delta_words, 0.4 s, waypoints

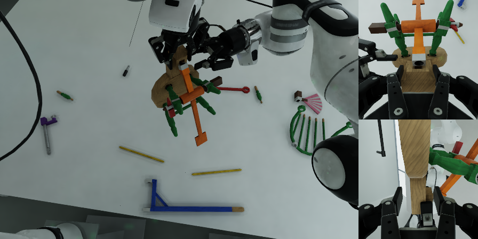R 42 415 399, -86 -1 -52, 52 -2 -86, 49. L 3 377 360, -1 100 6, -87 2 -50, 53. Camera 756, 1 89 45, 100 -1 0

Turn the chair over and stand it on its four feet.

R left 47 near 28 tipaway 1 ccw 1 open 1 L down 1 close 40
